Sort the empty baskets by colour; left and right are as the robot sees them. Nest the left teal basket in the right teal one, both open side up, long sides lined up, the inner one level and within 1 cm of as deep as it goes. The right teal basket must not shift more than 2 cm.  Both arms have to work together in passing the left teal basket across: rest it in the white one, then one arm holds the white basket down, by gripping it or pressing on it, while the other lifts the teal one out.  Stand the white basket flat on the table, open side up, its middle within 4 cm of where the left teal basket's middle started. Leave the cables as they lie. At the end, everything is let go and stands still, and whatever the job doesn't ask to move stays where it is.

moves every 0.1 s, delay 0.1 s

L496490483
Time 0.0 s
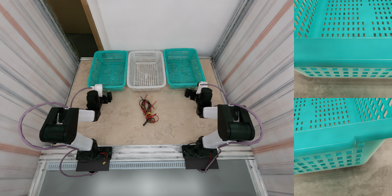C560 R580696378506546589599507490093 L420696376491545589600506507093

L492479466
L486460466498501498495
L482447478496502496495
L482449493491504494492
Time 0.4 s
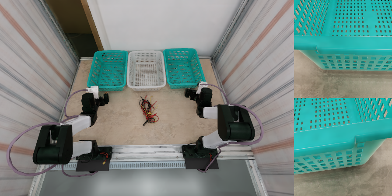C560 R580696378506546589599507490093 L416687369489543590599505509090

L485454502487506492494
L488470511485508491490
L491483518485508490492
L494495521486508491500
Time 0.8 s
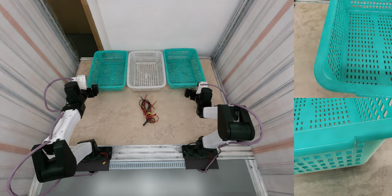C560 R580696378506546589599507490093 L408669372492548588600500509078

L496506526488508491494
L495506531492507492495
L494504535495506493500
L493503538496505494495
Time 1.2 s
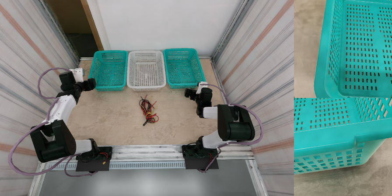C560 R580696378506546589599507490093 L404671381500559580599492506071

L492501540497505494495
L492500539498504495500
L491502539498504494494
L492504538497504494494
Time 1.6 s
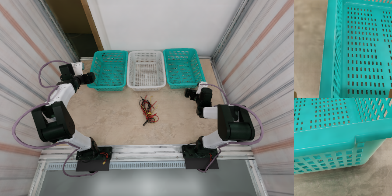C560 R580696378506546589599507490093 L401674394505563577599487504066

L492504537497504494500
L495502525498503495500
L497502519498503495495
L497501517498502496495
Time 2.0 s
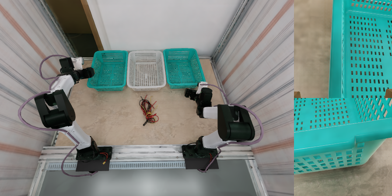C560 R580696378506546589599507490093 L398677405509565575599484503060

L496501520498502496500
L496502517498502496500
L497503513498502496500
L498502511498502496500
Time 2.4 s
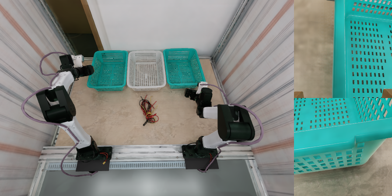C560 R580696378506546589599507490093 L397677410511566574598482502057

L498501510498502496500
L498501510498501496500
L498502510498501496500
L498502508498501497500
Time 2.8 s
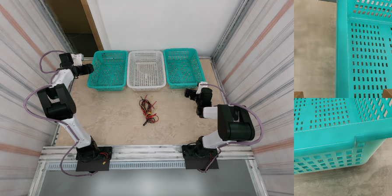C560 R580696378506546589599507490093 L396678413512567573598481502057

L499502506499501497500
L500501503499501497500
L500500503500501497500
L500500503
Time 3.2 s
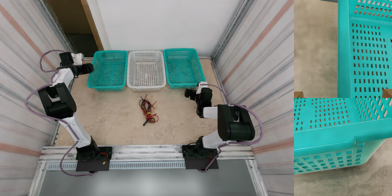C560 R580696378506546589599507490093 L396679414512568573598480502057

L500500503
L500500503
L499500503
L499500503
L499500503
L500500503
L500500503
L500500503
L500499503
L500499502
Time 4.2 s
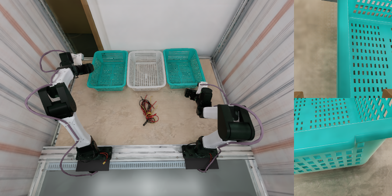C560 R580696378506546589599507490093 L396679414513567573598479501057

L500499502
L500499502
L499499502
L500499502
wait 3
L503511506499500499492
L505520510499500499492
L506523511
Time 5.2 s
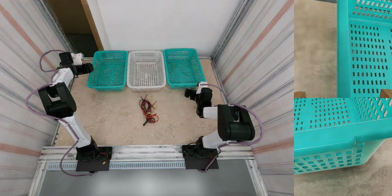C560 R580696378506546589599507490093 L396680415514568572598478501051

L505521512501499500495
L506513514504499501495
L506508515505500502500
L505509513504500502500
